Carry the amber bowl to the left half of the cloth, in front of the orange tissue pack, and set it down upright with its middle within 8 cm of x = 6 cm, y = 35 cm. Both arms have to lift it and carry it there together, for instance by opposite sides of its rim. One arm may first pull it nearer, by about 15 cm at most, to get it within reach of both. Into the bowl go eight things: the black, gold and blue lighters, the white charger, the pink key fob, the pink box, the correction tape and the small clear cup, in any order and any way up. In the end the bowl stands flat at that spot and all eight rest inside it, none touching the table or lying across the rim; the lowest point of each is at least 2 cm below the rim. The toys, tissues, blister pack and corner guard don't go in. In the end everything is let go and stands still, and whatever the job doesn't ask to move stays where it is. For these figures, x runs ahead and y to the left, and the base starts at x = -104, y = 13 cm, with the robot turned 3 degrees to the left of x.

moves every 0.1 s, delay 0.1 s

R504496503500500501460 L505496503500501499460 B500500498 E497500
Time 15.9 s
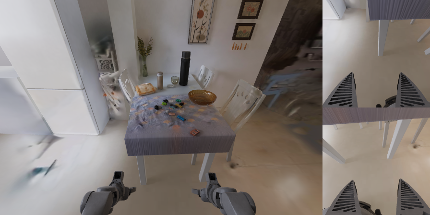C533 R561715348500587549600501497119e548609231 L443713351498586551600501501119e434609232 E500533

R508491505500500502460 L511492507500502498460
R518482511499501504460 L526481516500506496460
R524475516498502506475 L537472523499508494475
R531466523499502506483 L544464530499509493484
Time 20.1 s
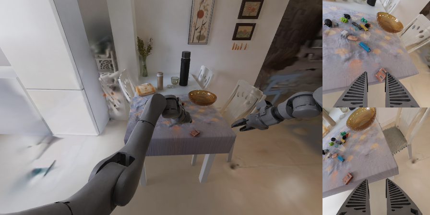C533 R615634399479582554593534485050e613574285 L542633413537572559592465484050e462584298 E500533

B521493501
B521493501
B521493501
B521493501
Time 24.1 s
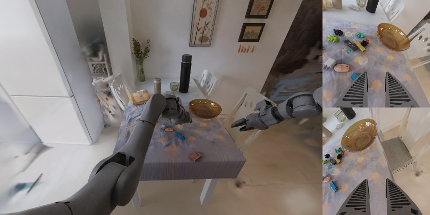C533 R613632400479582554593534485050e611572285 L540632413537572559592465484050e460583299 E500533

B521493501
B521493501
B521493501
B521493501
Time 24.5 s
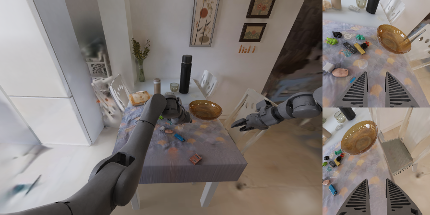C533 R613636399479582554593534484050e610576284 L539635413537572559592465484050e459586298 E500533

B521493502
B521493502
B521493502
B520493501
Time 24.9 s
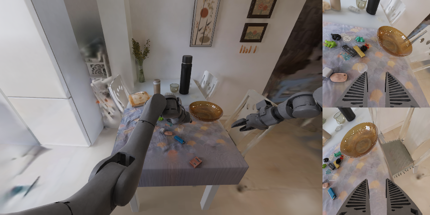C533 R613636398479582554593534484050e610576283 L539635412537572558592465483050e459586298 E500533

B520493501
B520493501
B521493501
B521493502
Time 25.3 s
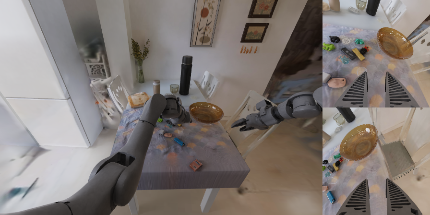C533 R617633399479582554593534484050e614573284 L543633413537572558592465483050e463583299 E500533

B521493502
B521493502
B521493501
B521493501
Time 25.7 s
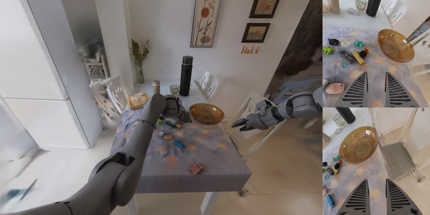C533 R613633399479582554593534484050e610573284 L539633413537572558592465484050e459584298 E500533

B521493501
B521493502
B521493502
B521493502
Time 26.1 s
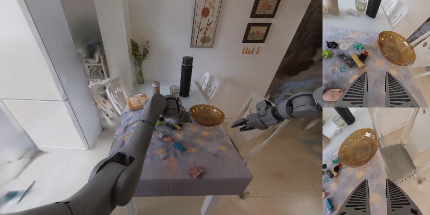C533 R610633398479582554593534485050e608573283 L537632411537572559592465484050e458583297 E500533

B521493501
B520493501
B520493501
B520493501
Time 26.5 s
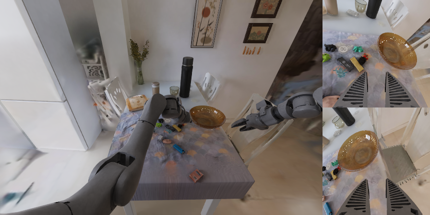C533 R615638396479582554593534484050e612578281 L541637410537572559592465484050e462588295 E500533

B521493502
B521493502
B521492502
B521492501
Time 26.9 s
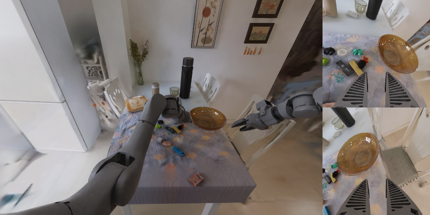C533 R614634399478582554593534485050e613574284 L541633412537572559593465485050e462584297 E500533

B521492501
B521493501
B521493502
B521493502
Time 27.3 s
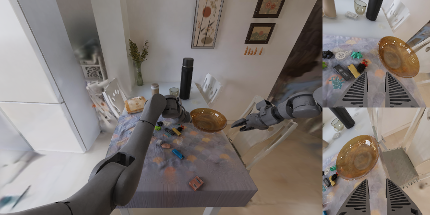C533 R614632400479582554593534484050e611572285 L540632413537572559592465484050e461583299 E500533

B521493502
B521493501
B521493501
B520493501
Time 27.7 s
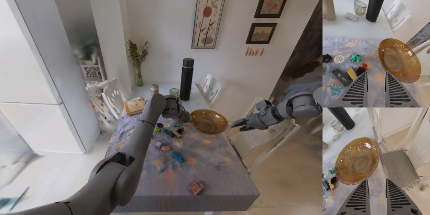C533 R614635396479582554593534485050e612575281 L540635409537572559593465484050e461585294 E500533

B520493502
B520493502
B521493502
B521493501
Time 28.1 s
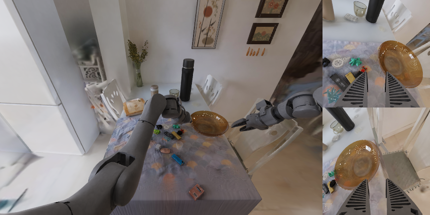C533 R614634398479582554593534484050e610574283 L540633412537572558592465483050e460584298 E500533

B521493501
B521493501
B521493502
B521493502
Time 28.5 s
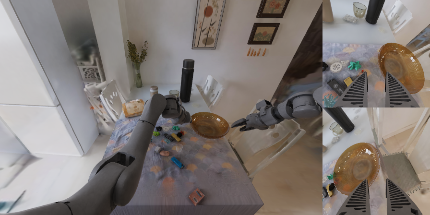C533 R615629402479582554593534485050e613569287 L541628416537572559593465484050e462579301 E500533

B521493501
B521493501
B521493501
B521493502
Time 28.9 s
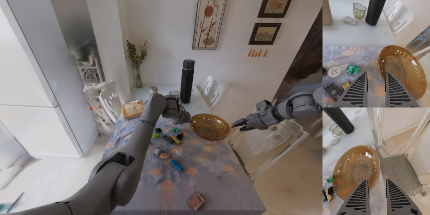C534 R618637398478582554593534485050e616577283 L545636411537572559593465485050e466587296 E500533

B520493502
B520493502
B520493501
B521493501
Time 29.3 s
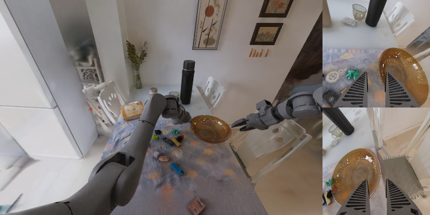C533 R613635402478582554593534485050e611575287 L539635415537572559593465485050e461586300 E500533

B521493501
B521492501
B521492502
B521492502
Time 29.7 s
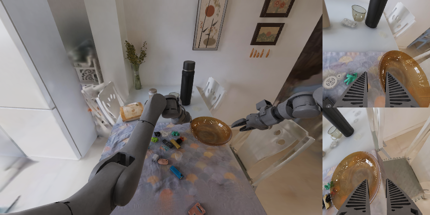C533 R617632399478582554593534485050e615572284 L543632412537572559593465485050e465583297 E500533

B521493502
B521493501
B516494501
B511496501
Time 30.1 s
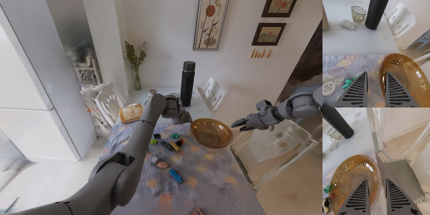C533 R616632397479582554593534484050e613572282 L542631411537572559592465484050e462582296 E500533

B506497501
hold
hold
E500635
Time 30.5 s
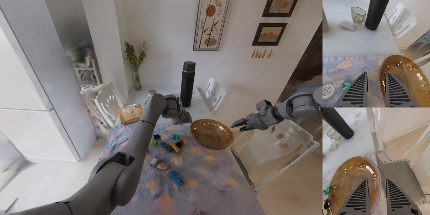C533 R612632399479582554593534485050e610572284 L538632413537572559592465484050e459582298 E500536

E500635
E500594
E500526
hold
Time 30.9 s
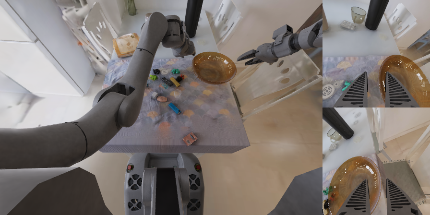C560 R615621400479582554593534485050e613561285 L541621414537572559592465484050e462571299 E500560

hold
R501505501 L503503501
R502510503 L506507501
R502519504501501500500 L514516502
R502524506e505503491 L519523503501500501500e498492508
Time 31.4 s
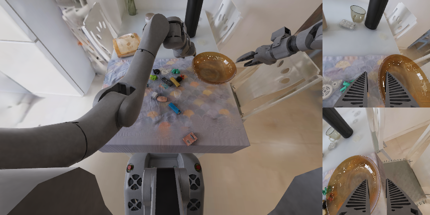C560 R615624401478582554593534485050e613561285 L543623414537572559592465484050e462571299 E500560

R499531504e504503491 L519530502e498491508
R502526505 L510535505
R498521505 L509530502
R495521503 L507523500
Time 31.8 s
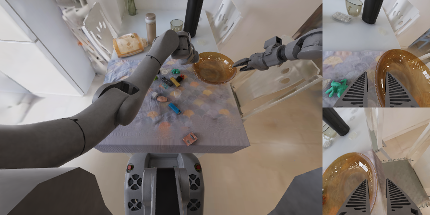C560 R615635402479581554593534484050e613563282 L550635414536572559593466484050e463568302 E500560

R495516501 L506514500
R496511501 L504509500
R498505501 L503503500e497497504
R498503500e503499497 L502500500e496497503
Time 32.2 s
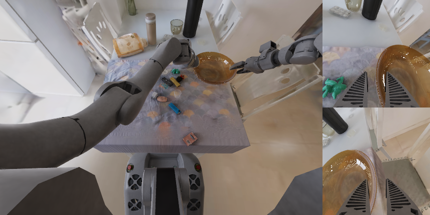C560 R613640403479581555593534484050e612565282 L552641414537572559593466484050e464567302 E500560

Re504498497 L496500503
R503497502
R501496503
R499498502
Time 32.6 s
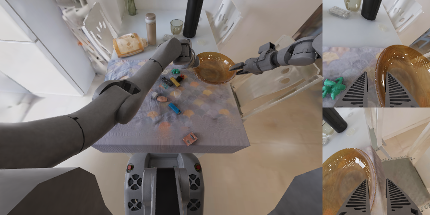C560 R613641402479581554593534484050e613565281 L552641414536572559593466484050e463566303 E500560

R499498502
R499498502
R498498502
R498498502
R499498502
R499498502
R498498502
R499498502
R499498502
R499498502500500500494 L500500500500500500494
R499499502500501500494 L500500500500500500494
R499499501500500500488 L500500500500500500488
R497498501501500500488 L500500500500500500488
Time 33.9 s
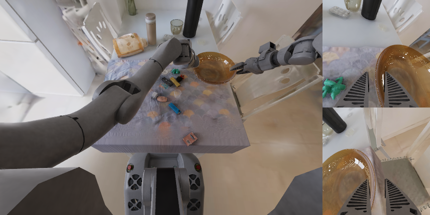C560 R614641402480582554593534484042e613565282 L552641414536572559593466484041e463566303 E500560

R498499501501500500488 L500500500500500500488
R499499501500500501488 L501500500500500500488
R500498502500500501488 L501500500500500500488
R500498501500500500488 L501499500500500500488
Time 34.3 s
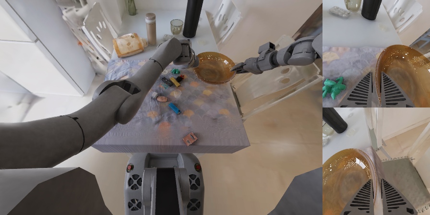C560 R613641403479581555592534484021e613565281 L552641414536572559593466484020e463566303 E500560

R499500500500500500490 L501499500500500500491
R499500500500500500493 L501499500500500499493
R500500500500500500495 L501499500500500500495
L500500500500500500495
